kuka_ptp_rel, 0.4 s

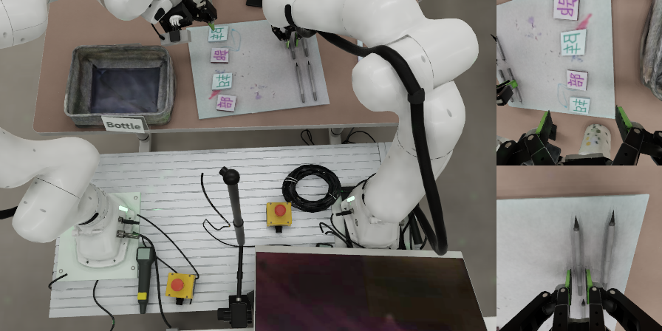R joints 47 12 -24 -122 8 126 16, 490 -189 23, -10 -2 -99, 9 -100 1, 23. L joints -116 -31 79 -126 22 130 132, 459 89 139, 2 -30 -95, -5 95 -30, 88. Camera -265 -25 1155, 30 -1 -95, -4 -100 0

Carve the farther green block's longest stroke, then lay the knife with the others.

R: PTP_REL {A1 -0.09, A2 0.07, A3 -0.01, A4 0.27, A5 0.55, A6 -0.27, A7 -0.40}
R: GRIP(22.3)
L: GRIP(87.4)
